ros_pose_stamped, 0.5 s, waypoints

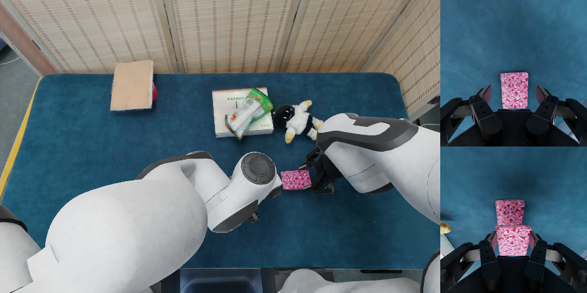R 330 -287 74, -2 42 -91, -100 -4 0, 53. L 263 -76 58, -4 6 -100, -90 -45 1, 73. Camera 131 -23 871, 37 -1 -93, -6 -100 -2
right_pose: {position: {x: 0.3303, y: -0.2874, z: 0.0737}, orientation: {x: -0.703, y: 0.678, z: 0.156, w: 0.149}}
right_gripper: {position: 0.0528}
left_pose: {position: {x: 0.2633, y: -0.0760, z: 0.0581}, orientation: {x: -0.850, y: 0.526, z: 0.034, w: 0.017}}
left_gripper: {position: 0.0733}

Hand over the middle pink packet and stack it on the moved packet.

right_pose: {position: {x: 0.3364, y: -0.3007, z: 0.0608}, orientation: {x: -0.693, y: 0.688, z: 0.152, w: 0.155}}
right_gripper: {position: 0.0382}
left_pose: {position: {x: 0.2616, y: -0.0752, z: 0.0433}, orientation: {x: -0.858, y: 0.509, z: 0.063, w: 0.038}}
left_gripper: {position: 0.0734}
